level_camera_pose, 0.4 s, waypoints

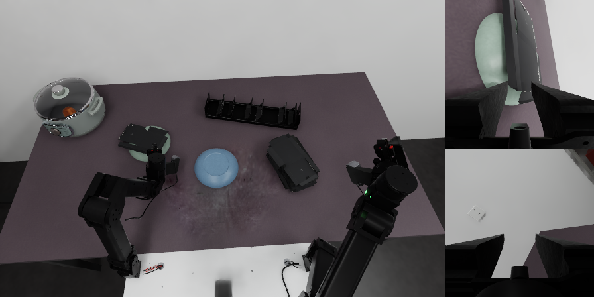R 461 564 342, 57 5 82, 51 76 -40, 44. L -307 927 529, -32 44 84, 19 -84 51, 32. Camera 986, 0 86 51, 100 1 0
R615641335557505582551576460044 L423732382468544584519416551032

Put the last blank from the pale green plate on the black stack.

R615641336557506582551576460044 L422726380470531590513408536000
